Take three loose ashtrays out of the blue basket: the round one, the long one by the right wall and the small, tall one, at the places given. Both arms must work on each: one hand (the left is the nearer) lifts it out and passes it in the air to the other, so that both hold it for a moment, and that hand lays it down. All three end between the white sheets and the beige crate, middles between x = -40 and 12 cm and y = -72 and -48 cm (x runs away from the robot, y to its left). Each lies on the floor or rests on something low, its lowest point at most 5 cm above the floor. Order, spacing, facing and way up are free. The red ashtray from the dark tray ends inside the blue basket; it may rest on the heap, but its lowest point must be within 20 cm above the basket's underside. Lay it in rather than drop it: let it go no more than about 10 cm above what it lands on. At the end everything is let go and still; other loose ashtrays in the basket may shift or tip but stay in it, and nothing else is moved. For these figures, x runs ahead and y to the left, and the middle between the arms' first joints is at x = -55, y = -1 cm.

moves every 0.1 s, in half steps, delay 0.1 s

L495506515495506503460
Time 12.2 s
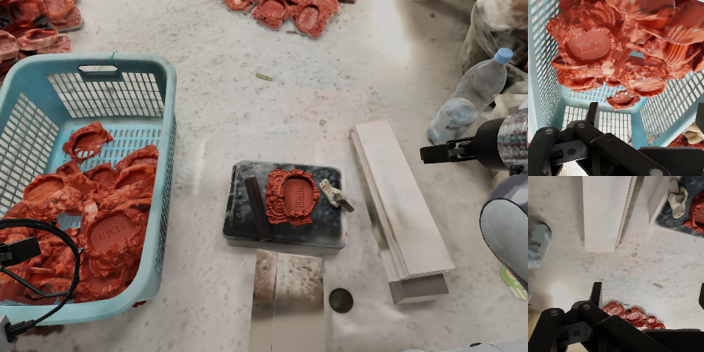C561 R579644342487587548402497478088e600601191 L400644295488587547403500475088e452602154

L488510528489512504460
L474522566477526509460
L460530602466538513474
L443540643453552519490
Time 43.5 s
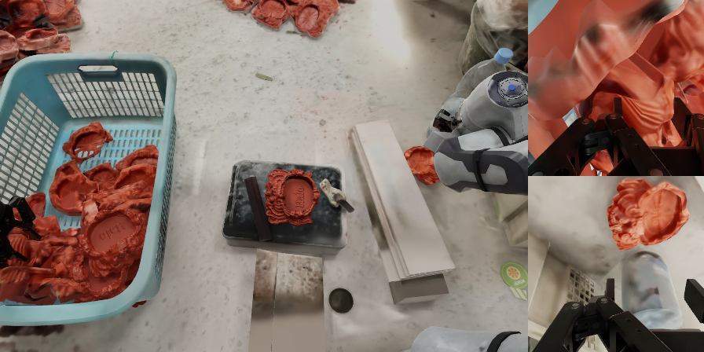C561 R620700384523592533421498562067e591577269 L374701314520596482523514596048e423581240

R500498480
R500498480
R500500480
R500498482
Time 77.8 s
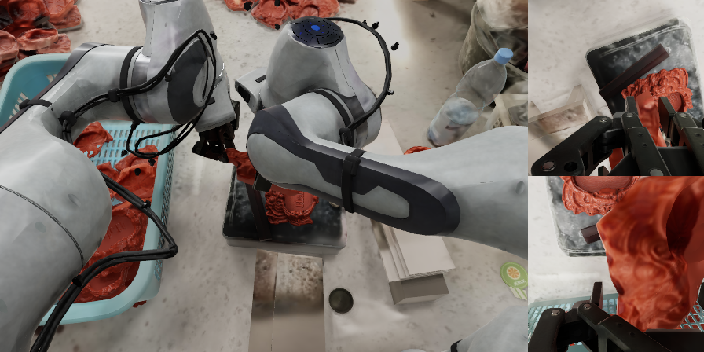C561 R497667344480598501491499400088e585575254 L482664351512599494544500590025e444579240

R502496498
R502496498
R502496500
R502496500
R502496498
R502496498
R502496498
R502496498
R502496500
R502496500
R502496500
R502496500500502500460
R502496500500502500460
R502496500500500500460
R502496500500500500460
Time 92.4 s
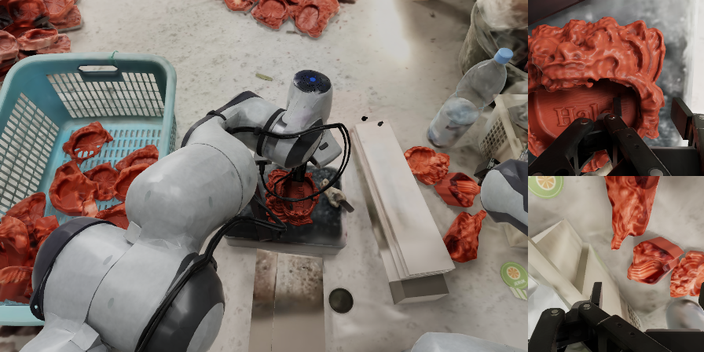C561 R631692344515597520414503551088e586577232 L522717368500600499514501599050e464607273

R478492495501498506500
R480492496501498506500
R480492496501498506500
R480492496501498506500
R480492496501498506500
R480492496501498506500
R483492494
R489494496
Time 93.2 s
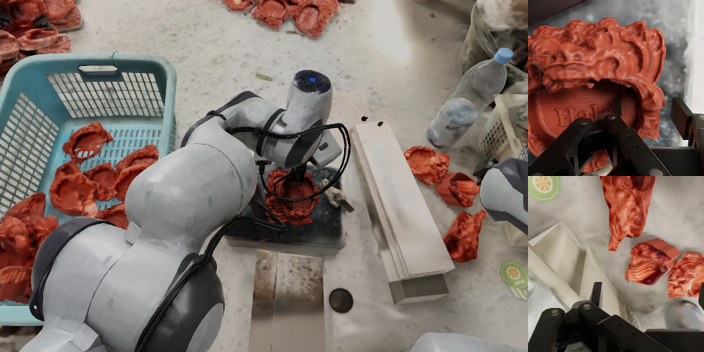C561 R630692344514597520414502552088e586577231 L521717368500600499514501599050e464607273

R493496494
R497500495
R497504495
R499504496
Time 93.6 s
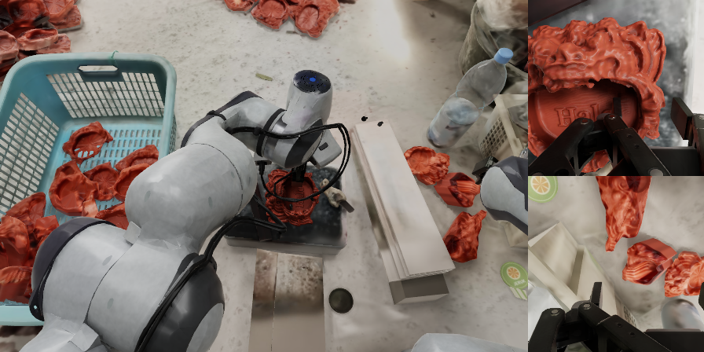C561 R629690344513597520414501552088e586577230 L521717368500600499514501599050e464607273

R499504496
R499504496 L502500502500500500460
R499504496 L502500502500500500460
R499504496 L502500502500500500460
R499504496 L502500502500500500469
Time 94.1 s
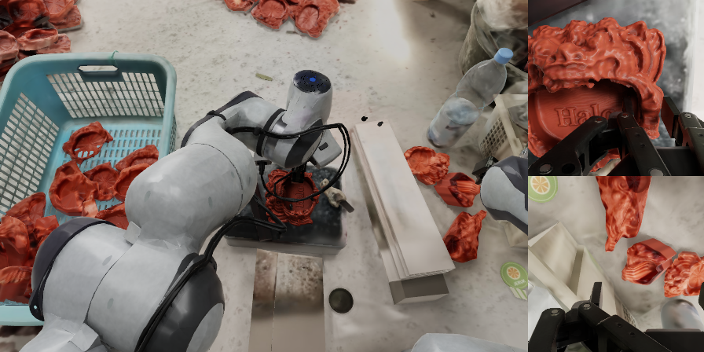C561 R629690344513597520414501551088e586577230 L521717368500600499514501599026e464607273

R499504496 L500500500500500500479
R499504496 L500500500500500500479
L500500500500500500479
hold
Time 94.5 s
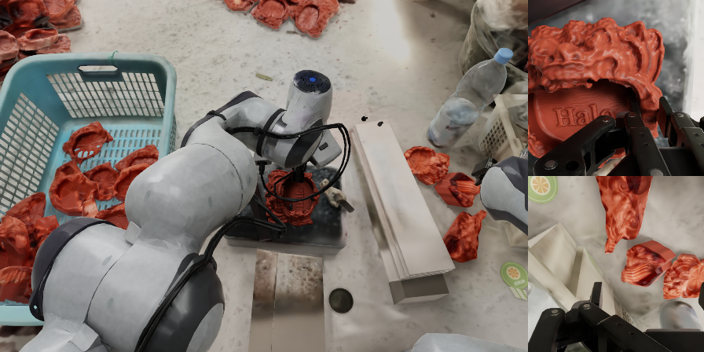C561 R629691344512597520414501550088e586577230 L522717368500600499514501599021e464607273

hold
hold
hold
hold
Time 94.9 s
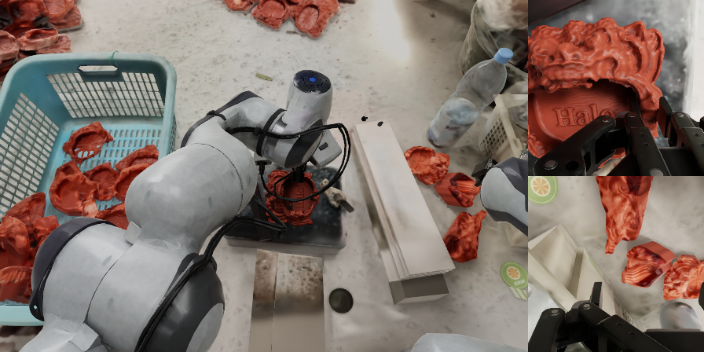C561 R629691343512597520414501550088e586577230 L522717368500600499514501599021e463607273

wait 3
L500484500
L500468500
L500442502
L496420501
L480398498498498500490
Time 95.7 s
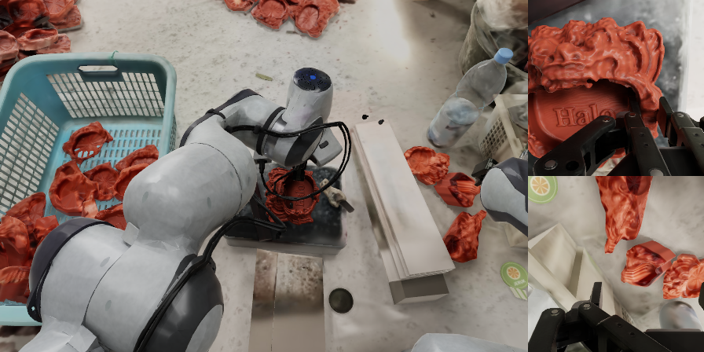C561 R629691343512597520414500550088e586577229 L522715369500600501514499599021e463606272

L464384496
L440366495498496500490
L421352495
L409344493496496499490
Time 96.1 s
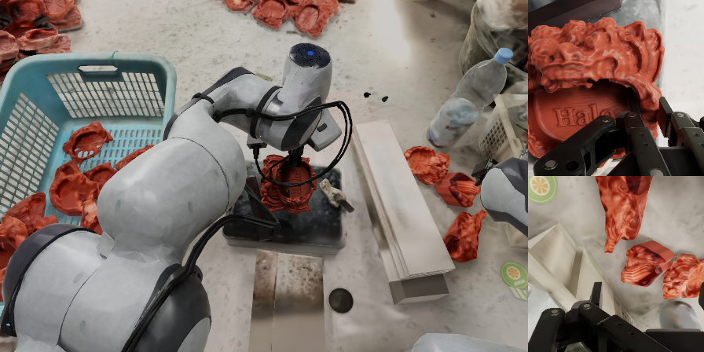C561 R629691343512597520414500550088e586577229 L517699370499600503512497599021e460600267

L404344490497498497490
L398360488497498497490
L394376489495500495490
L381406491495498493490
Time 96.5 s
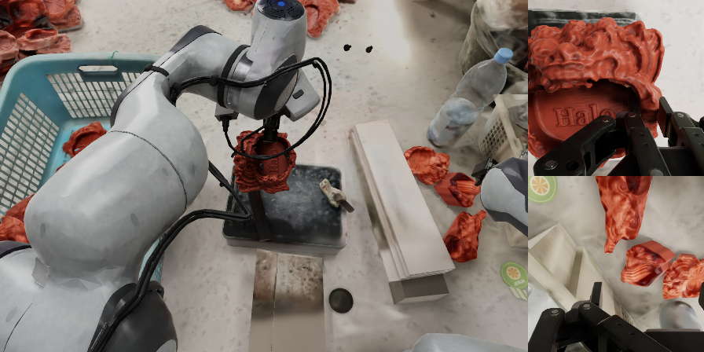C561 R629691343512597520414500550088e586577229 L501676372496600505508495600021e454592261

L373430493497496493490
L358458496497494493490
L347478496499494494490
L343488497499494494490
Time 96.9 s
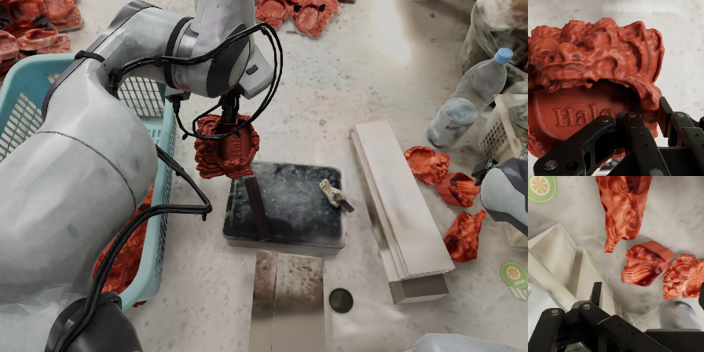C561 R629691343512597520414500550088e586577229 L480665374495600506503494600021e447587255

L342494501502494492490
L343494505504494491490
L345494508506494491490
L346494510506494491490
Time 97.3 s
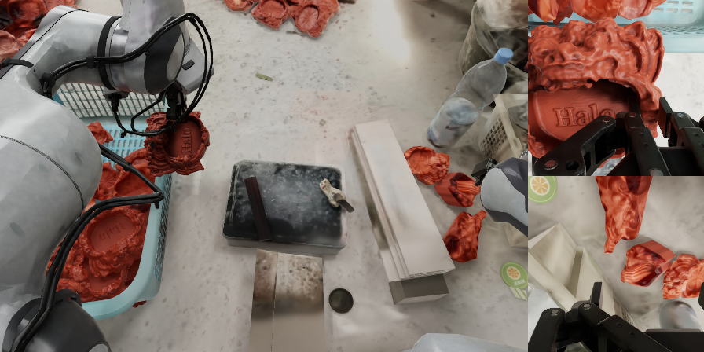C561 R629691343512597520414500550088e586577229 L453665376494600507496492600021e441585252

L346494512506496493490
L358502512508496493490
L368510515508496491490
L403538514506498491490
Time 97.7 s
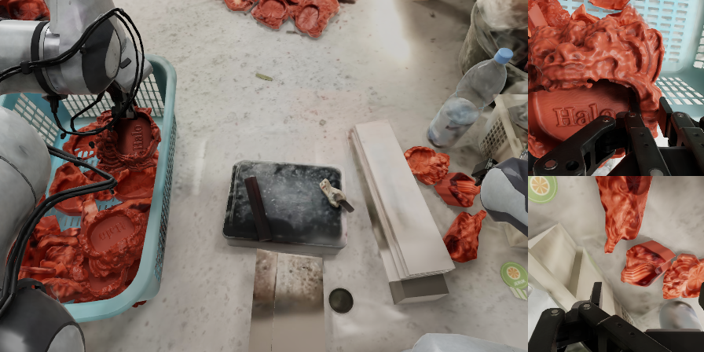C561 R629691343512597520414500550088e586577229 L426665378493599510490489599021e436584252

L432562512504500491490
L468596514502502492490
L493624515502504492490
L509638516502506492490
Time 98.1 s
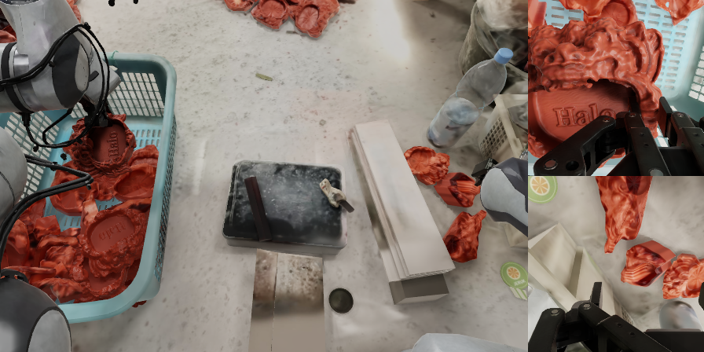C561 R629691343512597520414500550088e586577229 L413673378493599512487487598021e433585253

L511644515502506492490
L512620513502506492490
L510596512499506494490
L510570512501504494490
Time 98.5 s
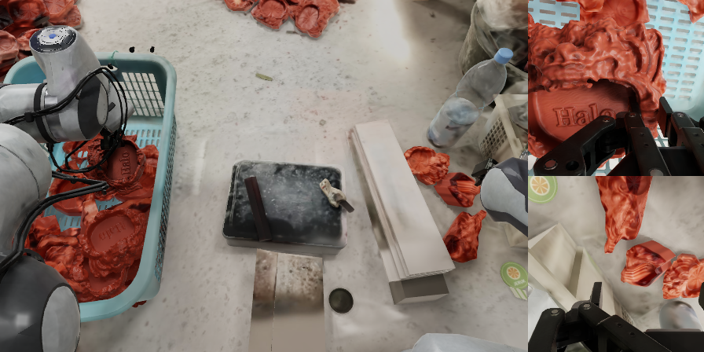C561 R629691343512597520414500550088e586577229 L413693378494599512488488598021e432588258

L510556512501504494490
L508548512501504494490
L508546512501504494490
L508542512501504494490
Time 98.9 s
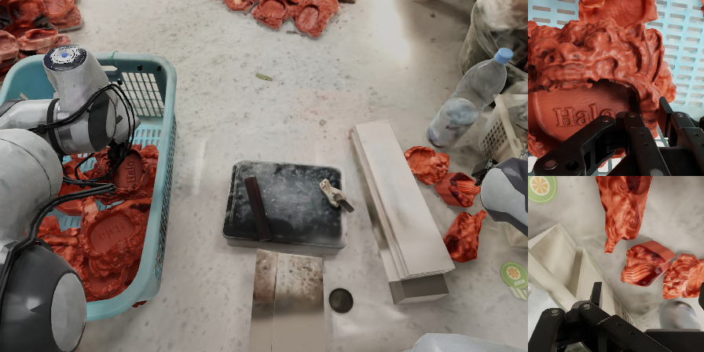C561 R629691343512597520414500550088e586577229 L414702378494599511488488599021e432591261

L507538514501504494490
L508528512501504494490
L507516514501504494490
L508510512501504494490
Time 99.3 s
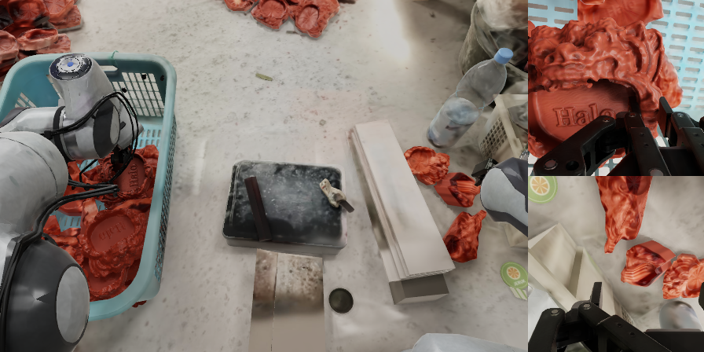C561 R629691343512597520414500550088e586577229 L414707378494599511488488599021e432592263

L508504512501504494490
L508504512501504494490
L508504512501504494490
L508504512501504494490
L508504512501504494490
L506504511501504494490
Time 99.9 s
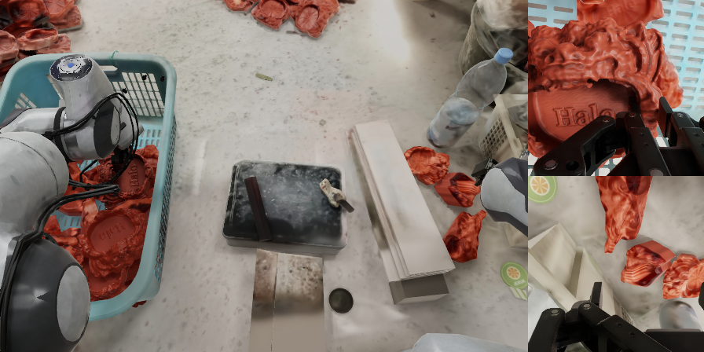C561 R629691343512597520414500550088e586577229 L414707378494599512488488599021e432592263

L504504511
L502504511
L502502511
L502502511
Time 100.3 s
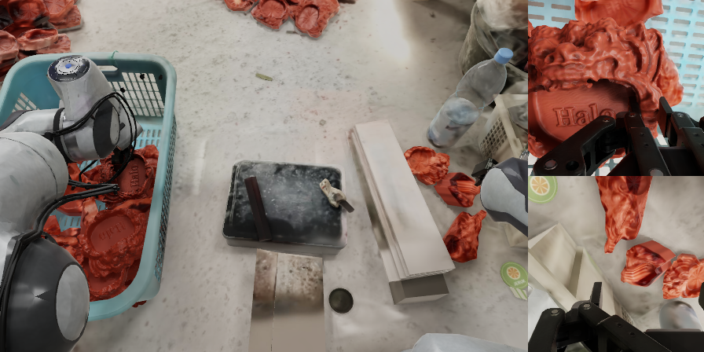C561 R629691343512597520414500550088e586577229 L414707378496599512489488599021e431592263

L502502509
L501502504
hold
hold
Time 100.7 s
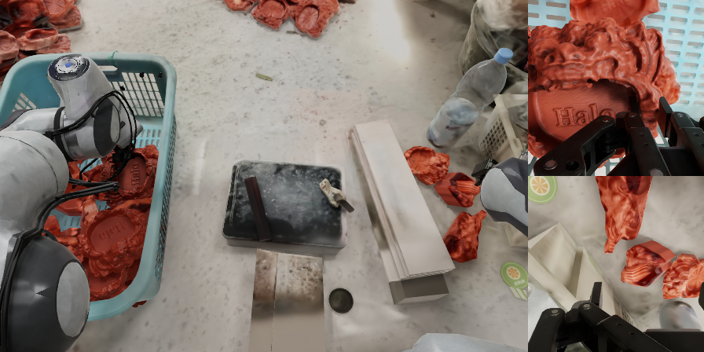C561 R629691343512597520414500550088e586577229 L415708380497599512490487599021e431593264

hold
hold
L500498498500500500523
L500498498500500500523
L500498498500500500523
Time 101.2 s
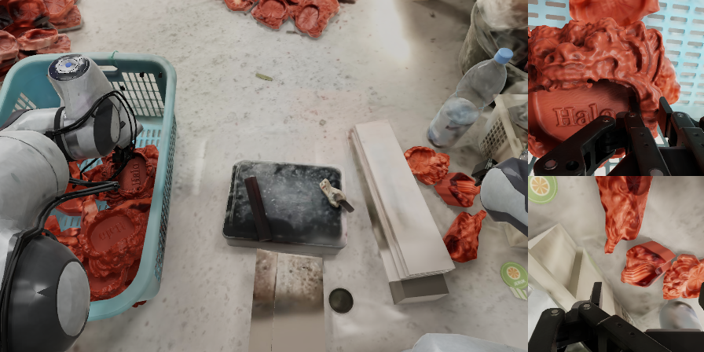C561 R629691343512597520414500550088e586577230 L415708380497599512490487599025e431593264

L500498498500500500514
L501500496
L501502494
L501502494
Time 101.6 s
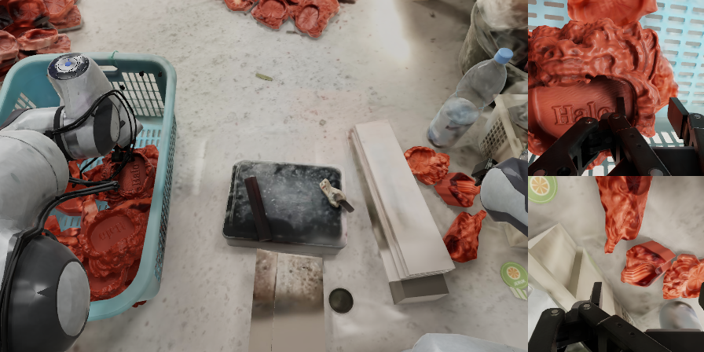C561 R629691343512597520414500550088e586577230 L414707380497599513490487599044e431593264

L499502494
L499502494
L499502494
L501502494
L501502494
L501502494
L501502494
L502488492
L502472490
L501450488
L501428484
L498402473
L495386466
L491372457
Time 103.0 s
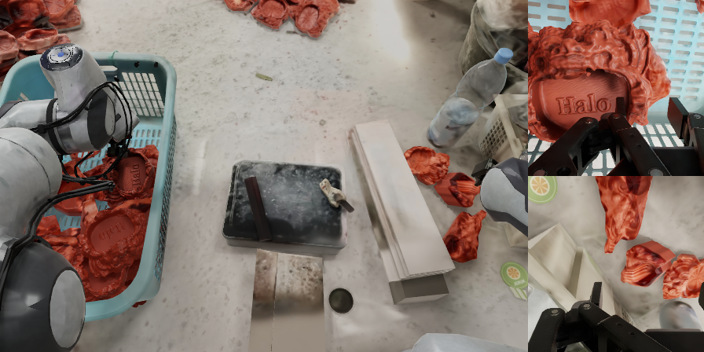C561 R629691343512597520414500550088e586577230 L414699380497599514490486599044e431590261

L488366452
L488378452
L489394457
L493422464
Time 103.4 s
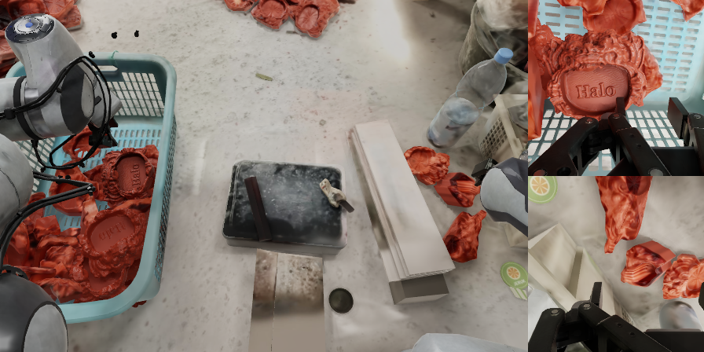C561 R629691343512597520414500550088e586577230 L412681375497599514490486599044e432585252

L496446472
L498470481
L499486485
L500494490
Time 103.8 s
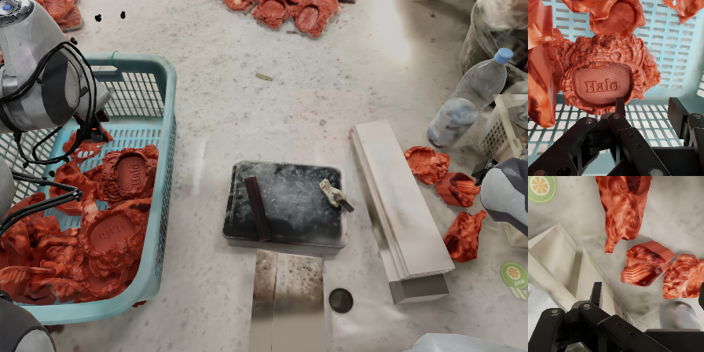C561 R629691343512597520414500550088e586577230 L412673372497599514490486599044e432582247

L500494490
L500494490
L500494490
L500494490
L500494490
L500494492
L499492494
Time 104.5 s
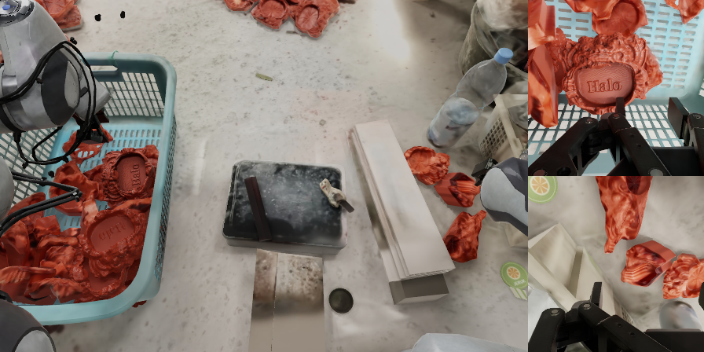C561 R629691343512597520414500550088e586577230 L412673372497599513490487599044e432582247

L499492496
L498494498
hold
hold
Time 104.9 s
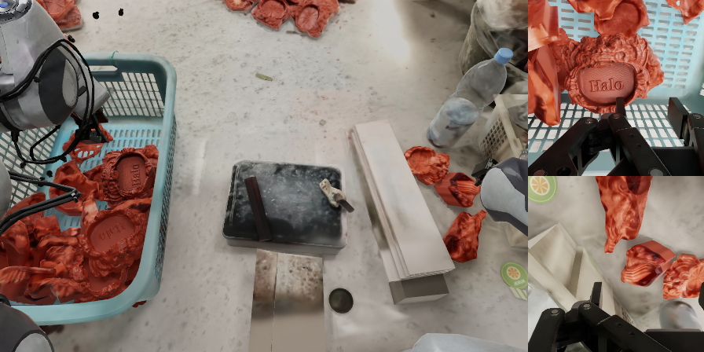C561 R629691343512597520414500550088e586577230 L412672371497599512490487599044e432582246

hold
hold
hold
hold
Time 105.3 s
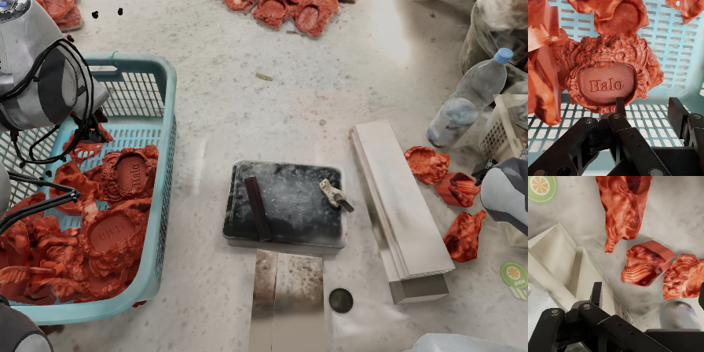C561 R629691343512597520414500550088e586577230 L412672371497599513490487599044e432582246

hold
hold
hold
hold
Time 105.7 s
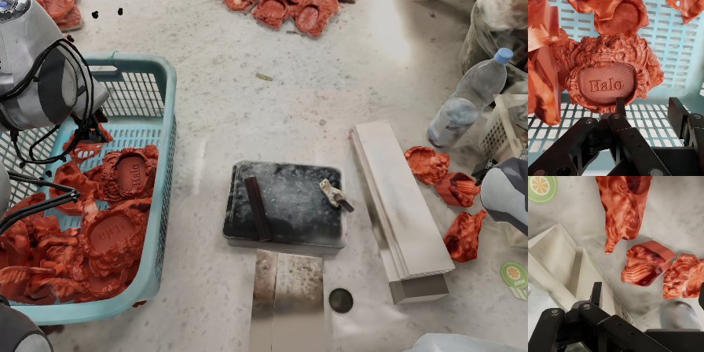C561 R629691343512597520414500550088e586577230 L412672371497599513490487599044e432582246

hold
hold
hold
hold
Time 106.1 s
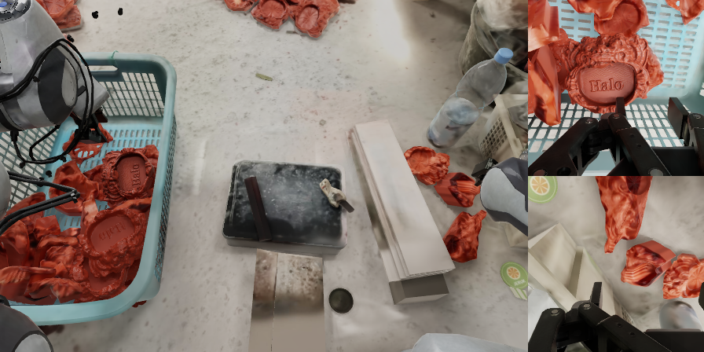C561 R629691343512597520414500550088e586577230 L412672371497599513490487599044e432582246

done
